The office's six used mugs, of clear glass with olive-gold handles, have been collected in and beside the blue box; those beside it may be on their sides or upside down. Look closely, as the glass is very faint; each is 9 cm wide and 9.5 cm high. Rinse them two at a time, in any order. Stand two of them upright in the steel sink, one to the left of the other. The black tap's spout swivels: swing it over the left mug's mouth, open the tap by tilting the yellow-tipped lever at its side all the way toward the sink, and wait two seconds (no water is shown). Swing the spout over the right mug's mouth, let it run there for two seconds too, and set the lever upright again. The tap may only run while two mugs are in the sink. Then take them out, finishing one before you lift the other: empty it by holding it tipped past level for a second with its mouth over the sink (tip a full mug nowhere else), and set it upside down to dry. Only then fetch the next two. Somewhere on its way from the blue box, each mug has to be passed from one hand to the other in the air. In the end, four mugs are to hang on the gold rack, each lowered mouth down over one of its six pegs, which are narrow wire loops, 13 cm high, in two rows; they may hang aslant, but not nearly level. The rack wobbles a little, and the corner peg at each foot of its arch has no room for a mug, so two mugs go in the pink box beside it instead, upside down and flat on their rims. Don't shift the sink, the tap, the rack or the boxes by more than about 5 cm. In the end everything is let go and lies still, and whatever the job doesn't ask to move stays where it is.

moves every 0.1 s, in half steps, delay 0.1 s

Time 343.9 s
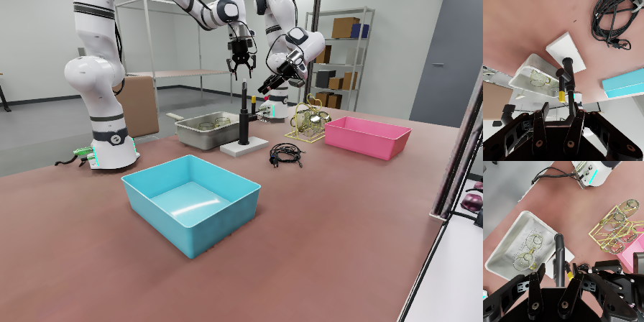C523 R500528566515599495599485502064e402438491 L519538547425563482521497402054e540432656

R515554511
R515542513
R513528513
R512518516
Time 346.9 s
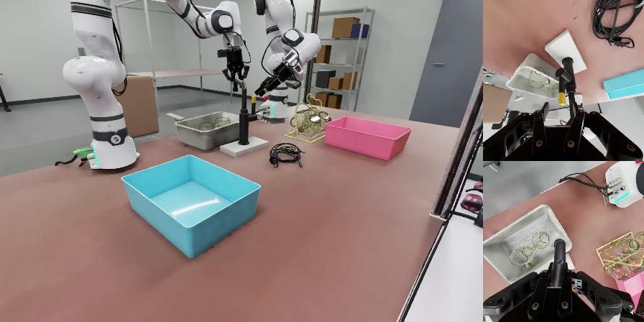C523 R492536567513599501592488537028e397437491 L515541546426565482521496402054e540432655

R456498463501472496500 L471530490
R463500464501476496500 L473526490
R467500465501478498500 L473524490
R471500466501480498500 L475522489
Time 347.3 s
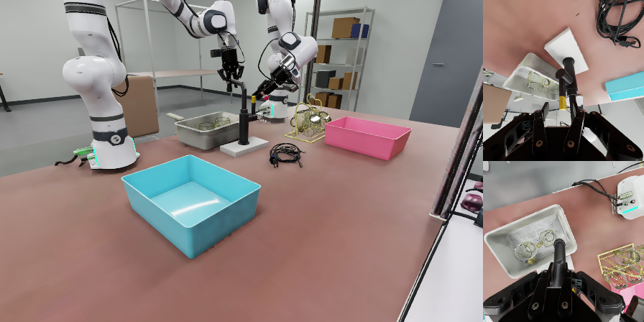C523 R486536566513599503585488551028e390435491 L512545546426565482521498402054e544431653

R471500466503482497500 L473520488
R473500465503482497500 L473518488
R478500466503488497500 L475514489
R483500469501492496500 L479510489
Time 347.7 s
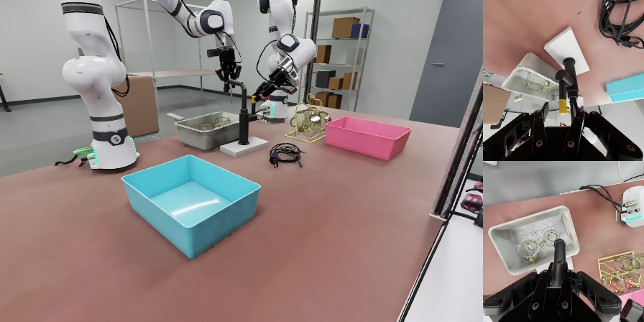C523 R484536565512599504581488558028e387434491 L511547546426565482521498402054e546431651

R487500472 L481506488
R490500474 L483506488
R490500476 L483504490
R490500476 L483504490
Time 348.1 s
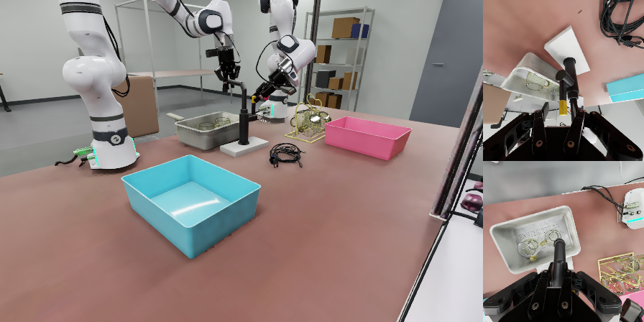C523 R483536564512599504580488559028e385434491 L510548545426565482522498402054e547431651

R490500476 L483502490
R493500477 L488502493
R496498482 L495500495
R498498492
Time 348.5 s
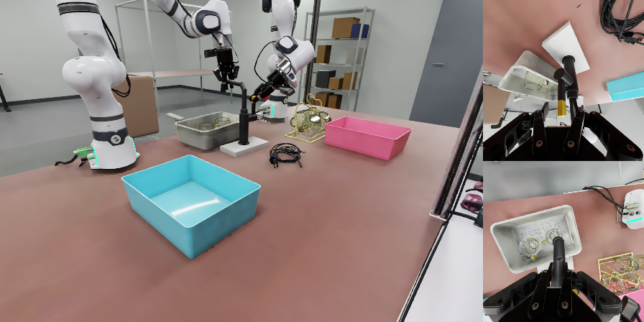C523 R482536561514599505579486560028e381433491 L508548544425563482521497402054e550431649

hold
R503500503
R503500505 L504500501
R503500505 L504500501
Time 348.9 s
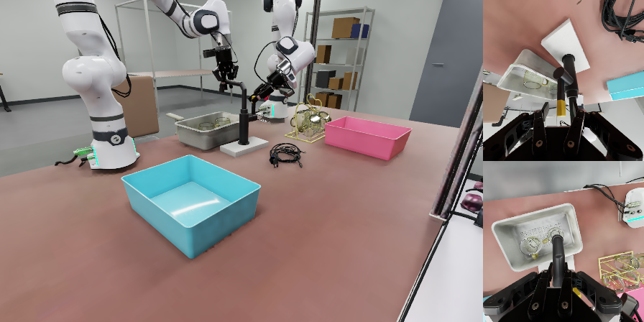C523 R482536560514599504579486560028e380433491 L508548544424562482521497402054e551431648

R502500508 L504500501
R502500510 L504500501
R502500510 L504500501
R502500510 L504500501
R502500510
R502500510
R502500510
R502500510
R500502508
R499502506
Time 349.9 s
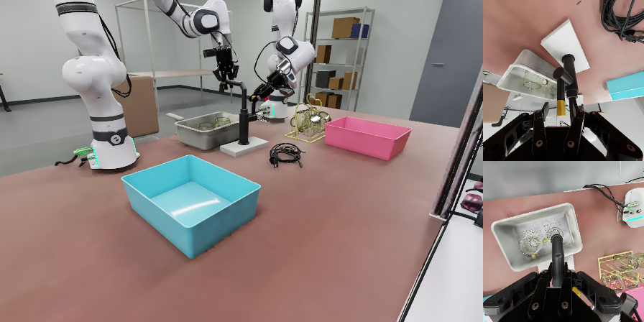C523 R482536560514599504579486560028e380433491 L508548544424562482521497402054e551431648

R501504504
hold
hold
hold
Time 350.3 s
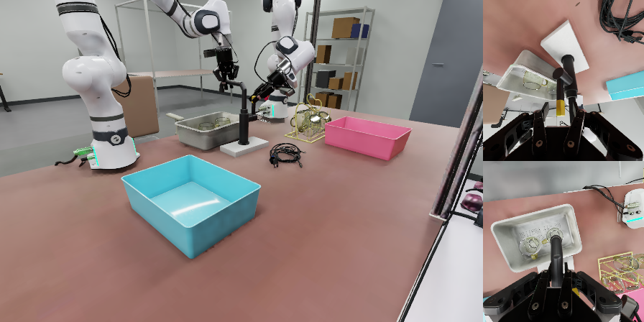C523 R482536561514599505579486560028e381433491 L508548544425563481521497402054e551431649

hold
L499500504
L499502504
L499502504502502500482
L499502504502502500482
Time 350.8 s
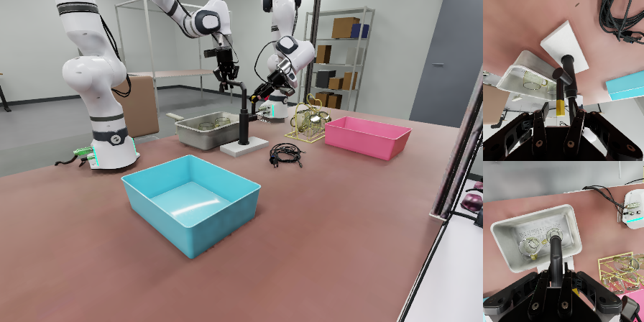C523 R482536561513599505579486560028e381433491 L508548544425563481521496402053e550431649

L499502504502502500483
L499500504
hold
hold
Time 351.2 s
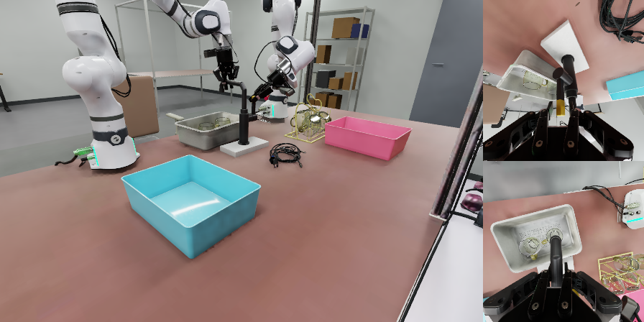C523 R482536561513599505579486560028e381433491 L508548544424563482521497402036e550431649

hold
hold
hold
hold
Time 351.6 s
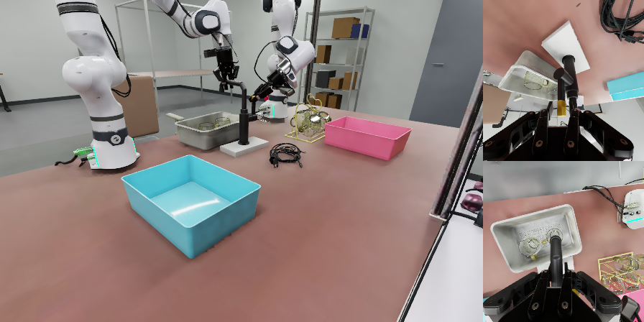C523 R482536561513599505579486560028e381433491 L508548544425563482520497402036e550431649

hold
L497500503495500497500
L492502508492500494500
L482506519482500486500
L470510532472498478500
L461518542464498469500
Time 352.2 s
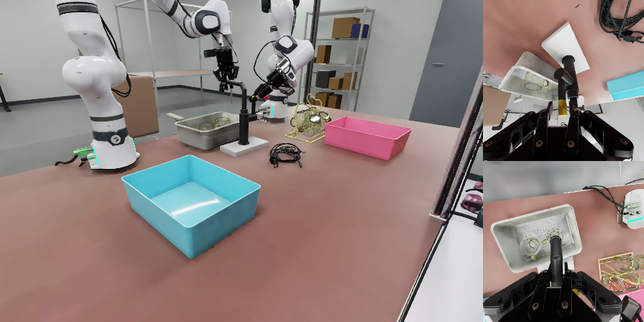C523 R482536561513599505579486560028e381433491 L508548545426564481520494402036e546432652

L462526548458498461500
L470534548455498455500
L474538547455498455500
L481544543456498459500
